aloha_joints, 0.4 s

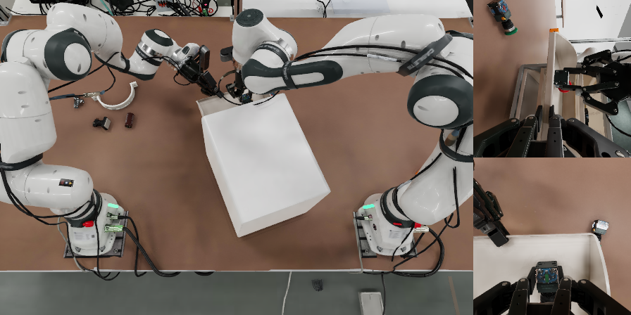R joints 35 22 20 -103 -10 124 39, 384 -13 189, 1 0 -100, 35 -94 1, 37. L joints -5 45 -20 -99 -58 96 49, 410 81 160, -64 -75 -17, -11 -13 99, 15. Camera -206 27 1063, 37 -1 -93, 0 -100 1
[-0.092, 0.777, -0.356, -1.731, -1.017, 1.669, 0.859, 0.17, 0.611, 0.381, 0.352, -1.799, -0.168, 2.161, 0.678, 0.41]

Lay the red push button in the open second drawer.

[-0.092, 0.777, -0.356, -1.731, -1.017, 1.668, 0.859, 0.00, 0.610, 0.402, 0.351, -1.775, -0.163, 2.157, 0.674, 0.00]
